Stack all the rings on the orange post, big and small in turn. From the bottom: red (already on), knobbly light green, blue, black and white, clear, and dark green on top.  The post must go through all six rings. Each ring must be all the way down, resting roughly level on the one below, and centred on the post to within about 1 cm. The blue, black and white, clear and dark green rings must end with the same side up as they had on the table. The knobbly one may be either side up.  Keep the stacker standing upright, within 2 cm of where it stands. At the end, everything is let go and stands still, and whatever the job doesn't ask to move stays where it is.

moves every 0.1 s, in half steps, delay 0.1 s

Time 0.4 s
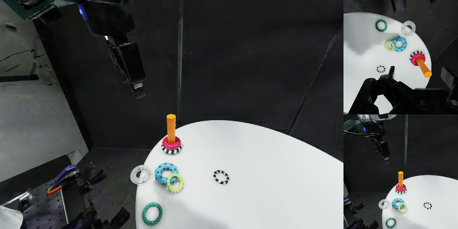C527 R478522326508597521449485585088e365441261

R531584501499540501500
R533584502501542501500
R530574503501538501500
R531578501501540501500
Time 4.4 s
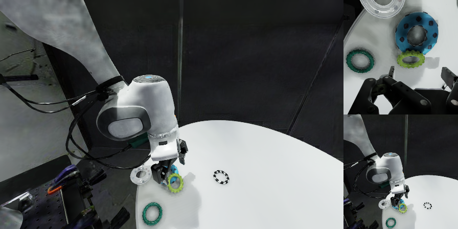C527 R502598328517598504564486576088e421449303

hold
hold
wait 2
R500518500501500501492
R501536499501500501492
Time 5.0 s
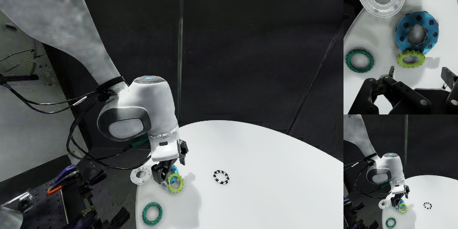C527 R503599327517598504564486575087e422450304

R501536499501500501494
R503542497
R505540497
R507538498500494503500
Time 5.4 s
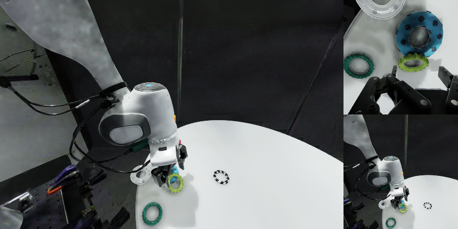C527 R502604327517598504566486574080e425452305

R507534498502494504500
R507524498503494503500
R507518498
R504518498
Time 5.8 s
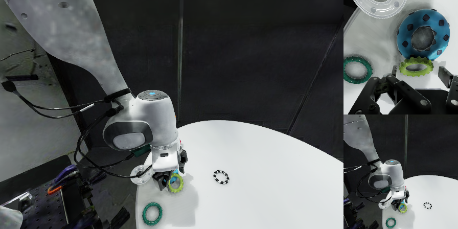C527 R503608327516599504566487574080e429455306

R503518500
R501520501
R501518501
R503512500
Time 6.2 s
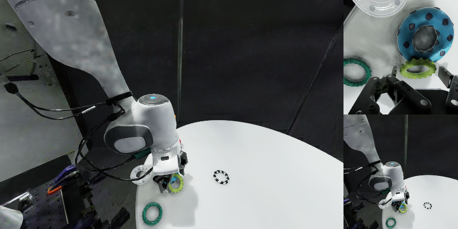C527 R503611327516599504566486574080e431456306

R503506500
R503502500
hold
hold
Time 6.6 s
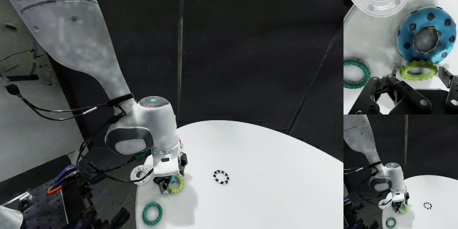C527 R503612327516599505565486575080e432457306

hold
hold
hold
hold
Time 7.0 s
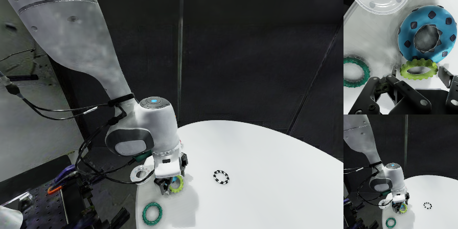C527 R503612327515599505564486575080e432457305

hold
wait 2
R500500500499502499472
R500500500499502499472
R500500500499502499475
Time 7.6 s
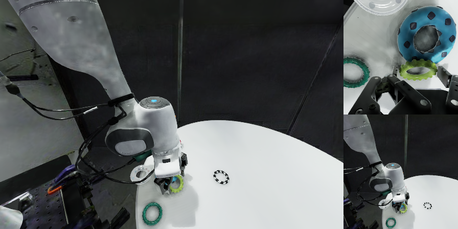C527 R503612327515599506564486576073e432457305

R499500499500502500484
R499502499499500501487
R499502499499500501487
R499502499499500501487
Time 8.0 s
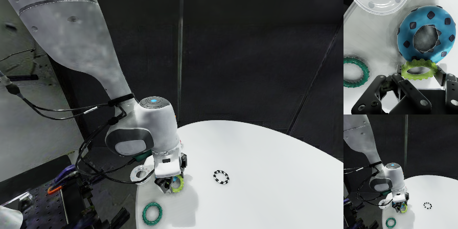C527 R503612327516599506564486575065e432457305

hold
hold
hold
hold
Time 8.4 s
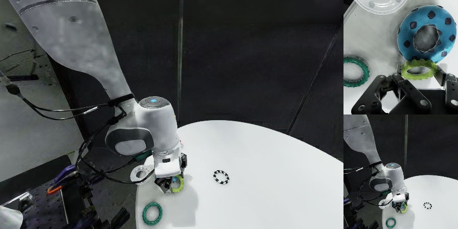C527 R503612327516599505564486576065e432457306

hold
R497500500
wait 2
R497478500
R499456501
R496420510497498497490
R497386521495494493490
R493360544492488488490
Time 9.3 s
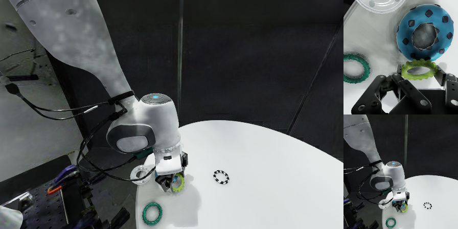C527 R504610327515599504564487575065e430456306

R481346561489484485490
R471346568486482482490
R466352571486482482490
R466358571488482481490
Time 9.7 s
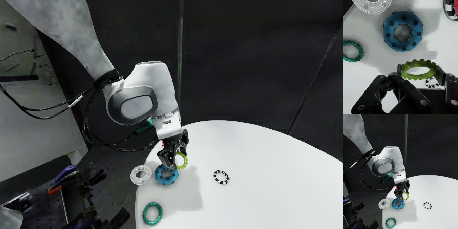C527 R506588336524597497556489582065e415447307

R468362568488480481490
R476364569486480482490
R482366575485480481490
R486390582485480481490
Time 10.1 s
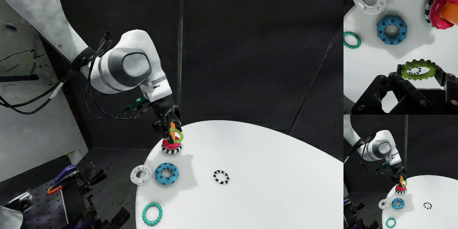C527 R503570348534593491547492588065e404441301

R488414586485480481490
R488438586485480481490
R489468584486482482490
R493486577488484484490
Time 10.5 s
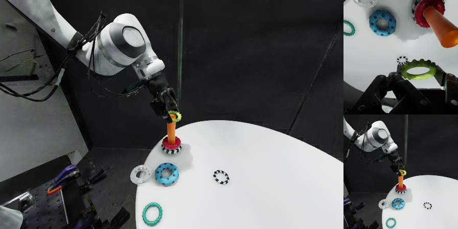C527 R502557360544589487538495592065e400440299

R498502568489486488490
R503508559490488491490
R504508552491490492490
R505504539493492493490
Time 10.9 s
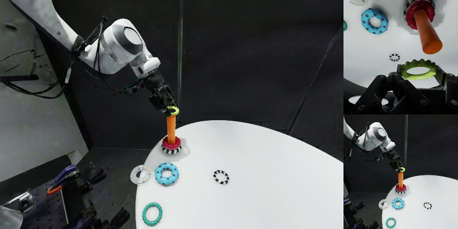C527 R500557369550586486532497595065e400441304

R502504534495494493490
R502504528495494493490
R500504527497494495490
R499504528496494496490
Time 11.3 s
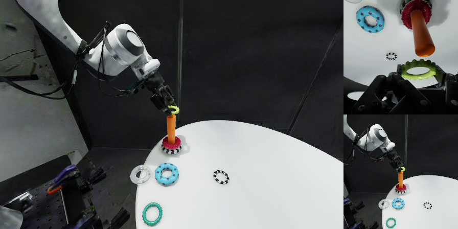C527 R501558373552584484530499595065e400442308

R497504530496494496490
R497504530496494496490
R497504524497494497490
R498502520497494497490
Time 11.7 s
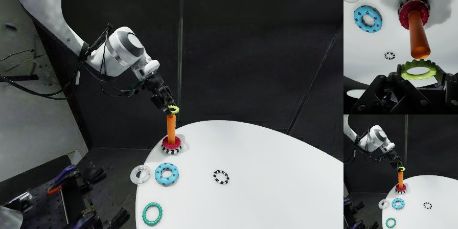C527 R501559376553583484529500596065e401443310

R499500513
R498498511
R498496511
R496496510
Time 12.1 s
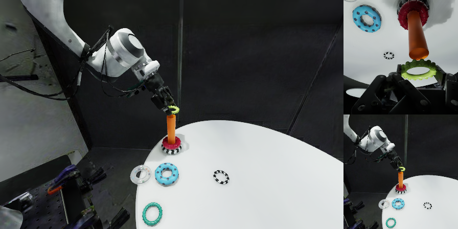C527 R501560376554583483529501596065e401444311

R498498509
R499500504
hold
hold
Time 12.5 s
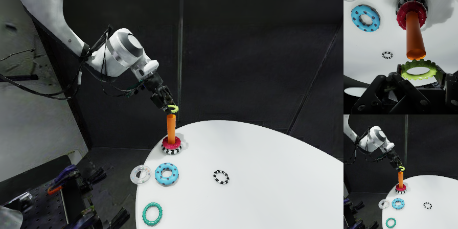C527 R500559378555582484527501596064e401444312

hold
hold
hold
hold
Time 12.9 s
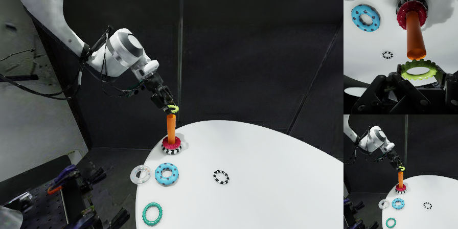C527 R501559378555582484527501596064e401444312

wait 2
R499516501
R499532501
R499544501
R499550504
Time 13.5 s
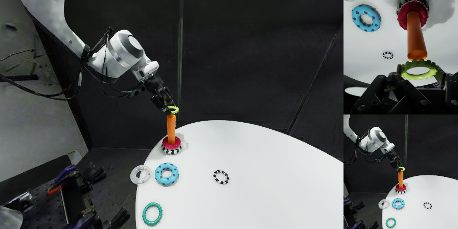C527 R500561377555582483527502596064e401444313

R500550506
R500548506
R500546506
R500546506
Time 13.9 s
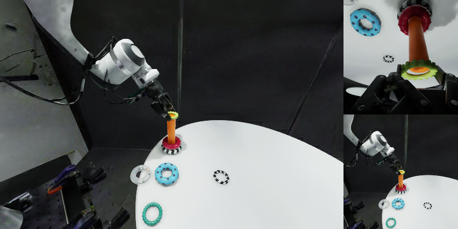C527 R500568377555582482528503596064e402446317

R500556506
R500568506
R502584507
R503594505
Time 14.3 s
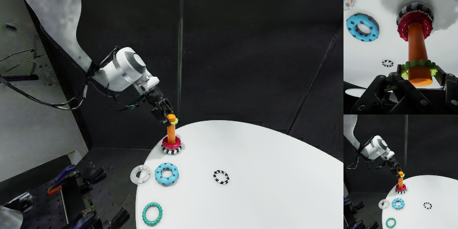C527 R500576377555582482528502596064e404449321

R505578507
R507572507
R509562508
R509554508
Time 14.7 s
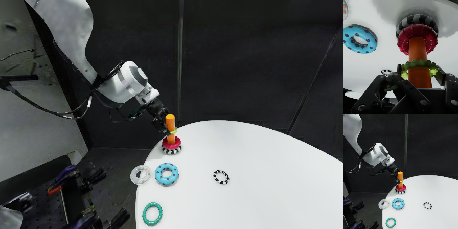C527 R499588377554582482528503596064e406455328

R509548508
R509534508
R507526507
R507522507
